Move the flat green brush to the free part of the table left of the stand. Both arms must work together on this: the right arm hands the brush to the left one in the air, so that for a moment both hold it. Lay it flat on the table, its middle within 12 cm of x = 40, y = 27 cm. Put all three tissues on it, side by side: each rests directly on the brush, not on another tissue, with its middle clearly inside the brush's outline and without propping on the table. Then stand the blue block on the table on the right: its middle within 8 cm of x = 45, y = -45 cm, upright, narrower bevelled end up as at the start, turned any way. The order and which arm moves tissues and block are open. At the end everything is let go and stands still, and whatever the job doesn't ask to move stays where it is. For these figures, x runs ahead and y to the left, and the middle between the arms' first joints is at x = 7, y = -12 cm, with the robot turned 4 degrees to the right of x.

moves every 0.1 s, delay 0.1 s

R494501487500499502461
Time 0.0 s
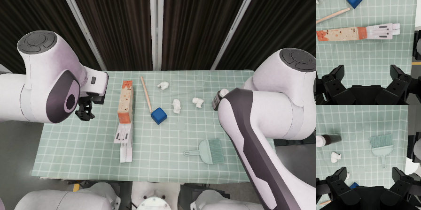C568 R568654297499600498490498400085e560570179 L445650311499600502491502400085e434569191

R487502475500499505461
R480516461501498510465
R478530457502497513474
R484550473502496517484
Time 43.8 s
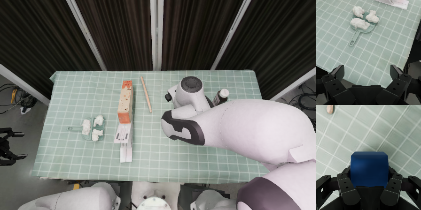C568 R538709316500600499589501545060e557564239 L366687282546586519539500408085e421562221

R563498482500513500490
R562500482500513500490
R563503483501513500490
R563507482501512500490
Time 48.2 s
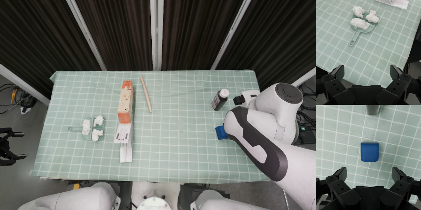C568 R590689299500600500599500514085e562562203 L366687282546586519539500408085e421562221

hold
hold
hold
hold
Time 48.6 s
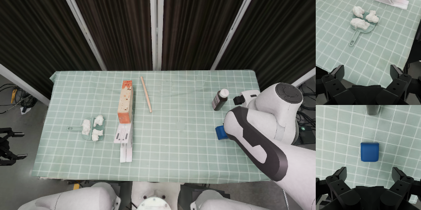C568 R590689299500600500599500514085e562562203 L366687282546586519539500408085e421562221

done
